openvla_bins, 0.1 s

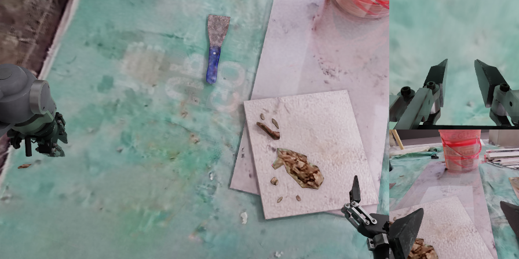R 359 100 859, 14 -79 60, 99 14 -6, 88. L -303 43 1019, 1 36 93, 7 -93 35, 31. Camera 1028, 0 -37 -93

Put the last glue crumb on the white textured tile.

128 128 128 128 128 128 255 117 131 129 128 125 124 95
